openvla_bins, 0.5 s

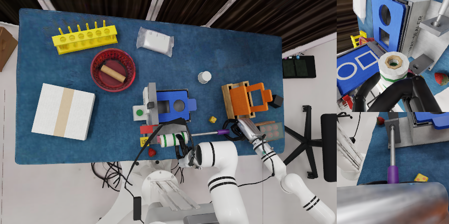R 243 87 975, -90 19 40, -12 -97 20, 19, tips -9 99 114, -28 116 144, -26 72 85, -38 80 64, -56 81 57. L 34 103 825, -66 -57 49, -4 68 73, 44, tips 25 92 117, 48 134 138, 41 79 83, 54 82 67, 68 86 54. Camera 949, 25 -6 -97

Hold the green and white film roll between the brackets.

128 128 128 128 128 128 0 128 128 128 128 128 128 128 128 128 128 128 128 128 128 128 138 126 138 127 115 130 52 128 128 128 128 128 128 128 128 128 128 128 128 128 128 128
